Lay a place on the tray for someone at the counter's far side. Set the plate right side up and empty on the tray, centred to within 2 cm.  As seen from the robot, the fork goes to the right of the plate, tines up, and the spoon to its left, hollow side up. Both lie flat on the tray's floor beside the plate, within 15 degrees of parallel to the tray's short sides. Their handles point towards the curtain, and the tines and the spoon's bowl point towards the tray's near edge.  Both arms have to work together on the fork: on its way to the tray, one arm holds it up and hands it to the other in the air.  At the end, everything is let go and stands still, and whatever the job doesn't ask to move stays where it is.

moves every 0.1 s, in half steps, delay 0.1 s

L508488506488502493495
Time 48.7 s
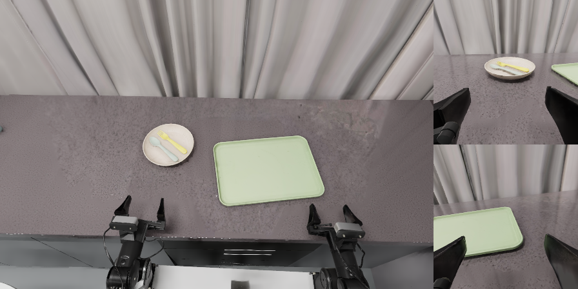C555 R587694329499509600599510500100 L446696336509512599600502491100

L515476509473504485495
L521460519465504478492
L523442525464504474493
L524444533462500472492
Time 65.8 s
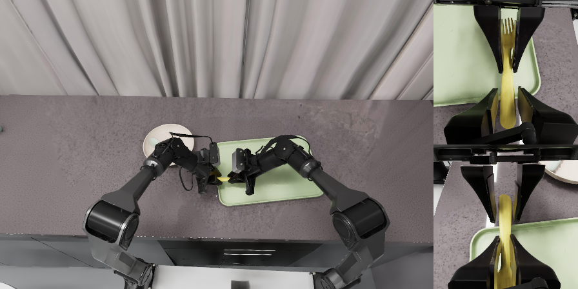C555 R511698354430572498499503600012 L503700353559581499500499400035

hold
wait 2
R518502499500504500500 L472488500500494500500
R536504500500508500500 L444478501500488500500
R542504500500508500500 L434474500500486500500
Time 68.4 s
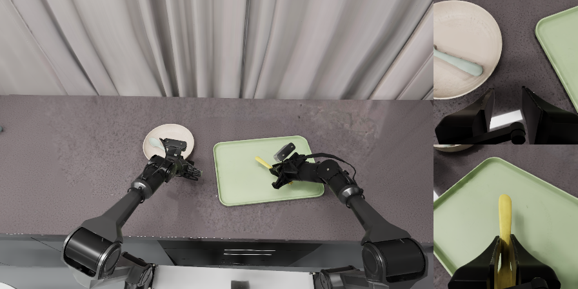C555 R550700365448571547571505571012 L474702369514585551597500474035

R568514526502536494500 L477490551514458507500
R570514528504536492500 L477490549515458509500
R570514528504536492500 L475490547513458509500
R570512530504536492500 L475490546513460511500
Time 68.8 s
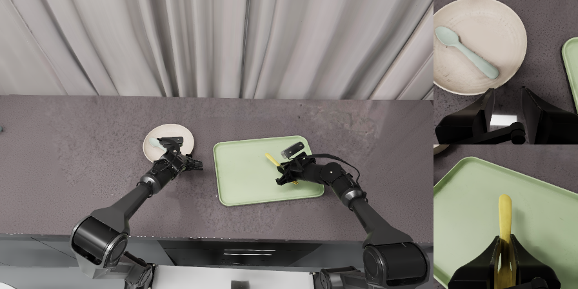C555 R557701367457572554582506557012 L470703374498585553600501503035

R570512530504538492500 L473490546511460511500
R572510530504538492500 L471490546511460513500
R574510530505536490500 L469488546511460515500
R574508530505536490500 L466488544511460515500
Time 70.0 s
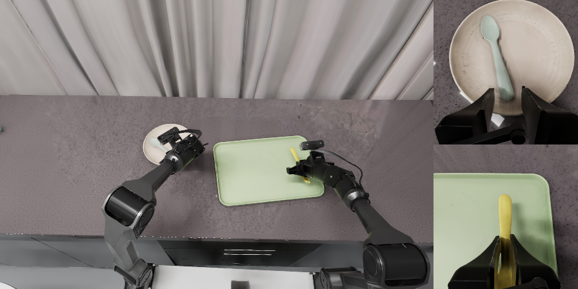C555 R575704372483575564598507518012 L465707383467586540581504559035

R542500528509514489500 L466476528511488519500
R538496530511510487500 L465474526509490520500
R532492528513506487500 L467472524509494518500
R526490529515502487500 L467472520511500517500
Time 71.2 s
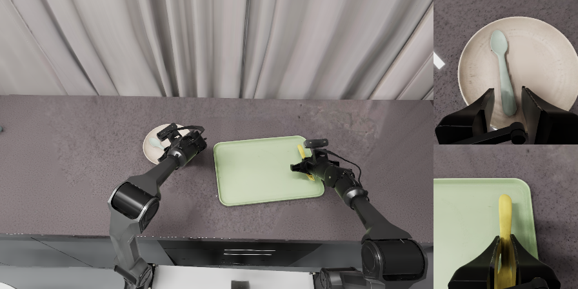C555 R581704376492573568599501511012 L460705387458582539575507566035

hold
hold
hold
R498518500 L494520504500488500500
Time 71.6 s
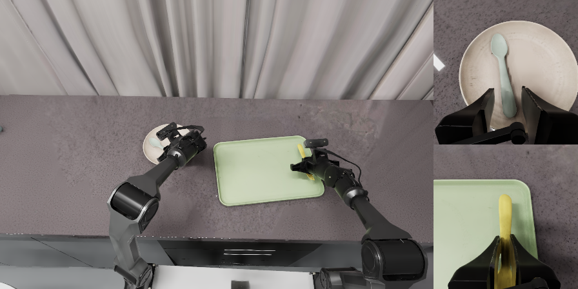C555 R581704376492573568599501511012 L460704387457581540575507565035

R494538502 L488540509500476500500
R494546500 L486554509500474500500
R492544498 L488558509500476500500
R492532498 L494548506500484500500
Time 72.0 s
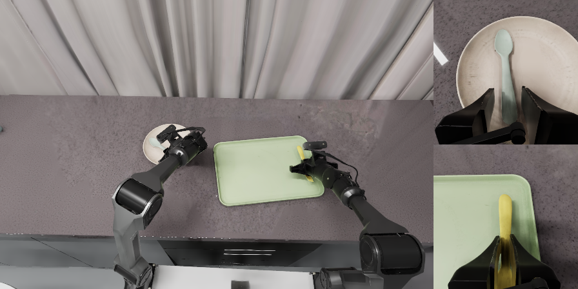C555 R581709377492573568599501510012 L458709388453581536568507573035

R492524498 L498540504500490500500
R492514496498498500522 L500526502500494500495
R492510494498498500522 L500518500498496500495
R492506494498498500513 L500512500498498500492
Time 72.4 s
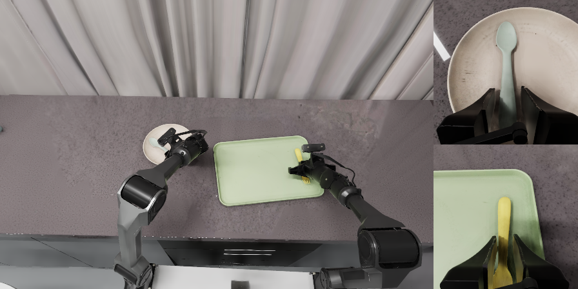C555 R581712377493572569600501509026 L458714389451581534564507576032

R492506494 L500510500498498500492
R492506492 L500510500498498500492
R494508492 L500510500498498500492
R496506494 L500508500498500500492
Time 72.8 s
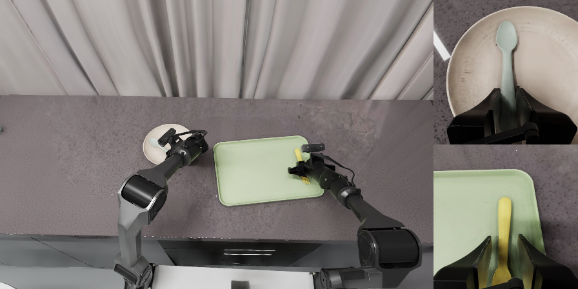C555 R581713377492572569600501510033 L458714389451581533564507577021

R496502496 L500508498498500500492
L500508498498500500495
L500508498498500500495
R500486498 L500486498498502500506
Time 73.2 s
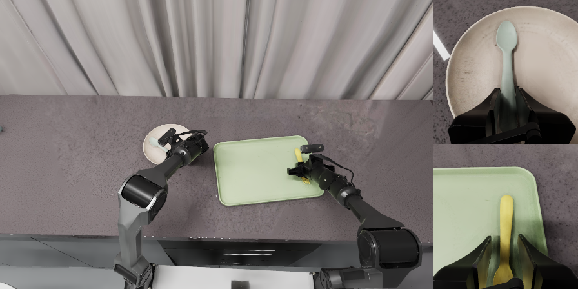C555 R580713377492573568599501510033 L458714389451581534564507577021

R500472498 L500464498
R500450500 L500438498498516502500
R500428504 L500414498500528500500
R500440504 L500426498502524500500
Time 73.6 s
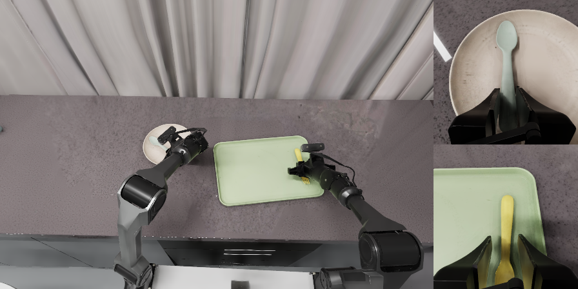C555 R580710376492574567599501511033 L458711389452581534567509574021

R500464502 L502448500504514498500
R500482502 L502472500504506498500
R500486504 L504478500
R500484506 L504478500
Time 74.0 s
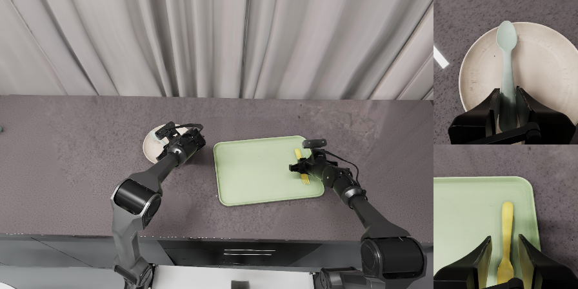C555 R580706376492574567599501511033 L458706389454581537572509568021

R500484506 L504478500
R500486504 L504482500
R500492502 L502488500
L502494502
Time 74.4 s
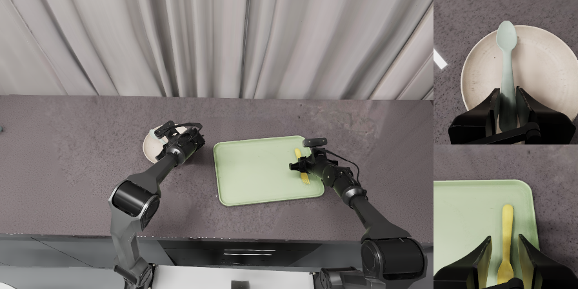C555 R580704376492573568599501511033 L458704389456581539573508568021

hold
hold
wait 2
R484498495500490500500 L508500492500516500500
R467494490500480500500 L517498483500532500500
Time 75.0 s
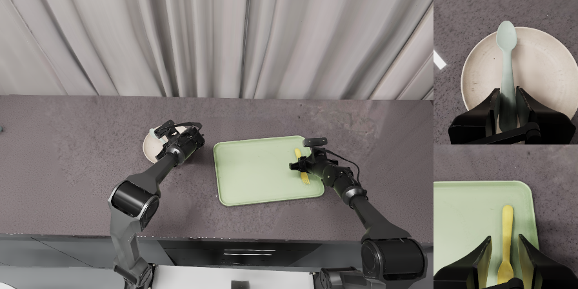C555 R580704376492573568599501512033 L458703388456581539574507567021

R455494484500470500500 L525500477500546500500
R449494483500468500500 L533502478502554498500
R447494481500466502500 L537502480502556498500
R447496479498466502500 L537502480502556498500
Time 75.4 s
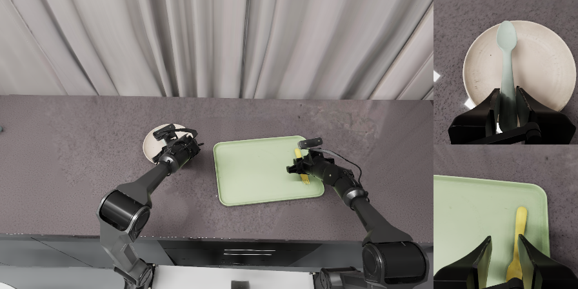C555 R574702375482573567597500526033 L460702384465581547586508550021

R445496479498466502500 L539504478502556498500
R443496479496466502500 L541506478502556496500
R441496477496466502505 L543506480500556494500
R441496477496466504505 L543506480500554494500
